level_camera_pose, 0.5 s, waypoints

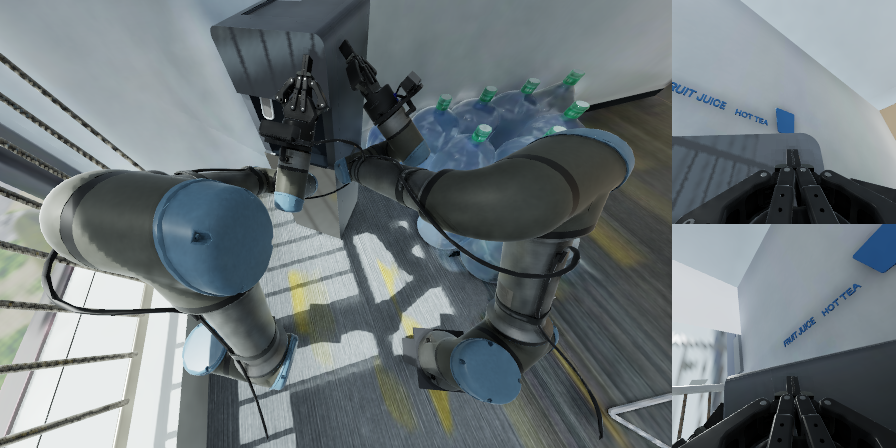R 15 191 559, -61 -64 46, 40 25 88, 0. L -67 191 494, 23 -72 65, 94 -2 -35, 0. Camera 1061, -3 87 48, 100 4 0
R504548390439436546540525588000 L483548374523428565594498465000

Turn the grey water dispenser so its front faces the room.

R512548396435442549527544586000 L494548378524433570594498466000
